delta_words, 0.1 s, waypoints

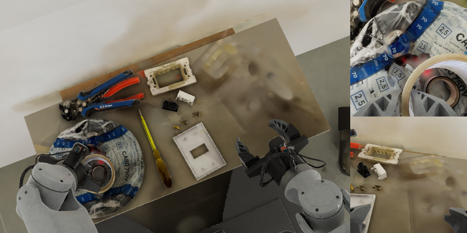R 185 1136 225, -39 58 71, 87 -3 50, 79. L -222 1203 166, 10 93 36, 88 8 -47, 8. Camera 1276, 0 97 23, 100 0 0

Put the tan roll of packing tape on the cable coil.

L down 4 near 1 tipaway 0 close 8
